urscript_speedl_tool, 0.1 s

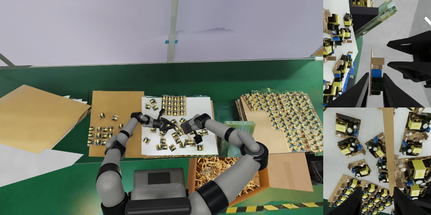R 167 1044 327, -13 97 21, -87 -1 -49, 35. L 91 1076 344, 99 -1 -15, -1 -100 2, 16. Camera 1163, 1 91 40, 100 -1 0

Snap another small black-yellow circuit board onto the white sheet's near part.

speedl(in_tool([0.007, 0.055, 0.002, -0.04, 0.04, -0.15]), a=5) # right
rq_move(153) # right
speedl(in_tool([0.000, 0.000, 0.000, 0.00, 0.00, 0.00]), a=5) # left
rq_move(255) # left
